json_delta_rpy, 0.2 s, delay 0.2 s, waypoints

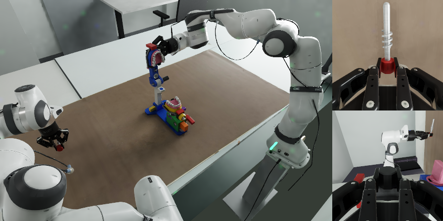R 629 35 347, -3 100 1, -14 0 -99, 29. L 588 594 53, -8 1 -100, -18 -98 0, 26. Camera -175 522 868, 57 -42 -70, -59 -81 0

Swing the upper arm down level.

{"right": {"position": {"x": -38.0, "y": -0.7, "z": 12.2}, "rotation": {"roll": -0.3, "pitch": -14.7, "yaw": -0.8}, "grip": 0.00}, "left": {"position": {"x": -0.8, "y": -40.6, "z": 42.9}, "rotation": {"roll": -10.7, "pitch": 4.2, "yaw": 7.1}, "grip": 0.00}}
